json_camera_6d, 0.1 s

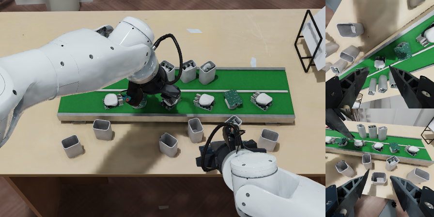R 138 80 902, -7 -19 98, 99 -12 4, 51. L 3 -38 959, 28 33 90, -78 -48 41, 49. Camera 869, -2 -57 -82
{"right": {"position": [0.138, 0.080, 0.902], "rotation": [-0.105, -0.975, -0.193, 0.992, -0.115, 0.044], "gripper": 0.051}, "left": {"position": [0.003, -0.038, 0.959], "rotation": [-0.565, 0.816, -0.123, -0.777, -0.476, 0.412], "gripper": 0.049}}

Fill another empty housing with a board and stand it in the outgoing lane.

{"right": {"position": [0.135, 0.087, 0.899], "rotation": [-0.075, -0.976, -0.202, 0.996, -0.083, 0.030], "gripper": 0.052}, "left": {"position": [0.004, -0.037, 0.963], "rotation": [-0.622, 0.776, -0.105, -0.743, -0.542, 0.392], "gripper": 0.051}}
